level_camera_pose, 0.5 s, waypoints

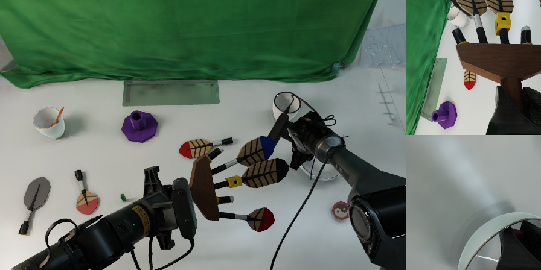R 288 779 425, 30 91 29, 50 -41 76, 16. L -33 611 227, 47 68 57, 20 54 -81, 22. Camera 824, 1 86 51, 100 -2 0
R572695356530591529550459576016 L492653307547568557520554419022

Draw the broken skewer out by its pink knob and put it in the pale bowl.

R572695356531591529549459577000 L492653307547568557520554419000
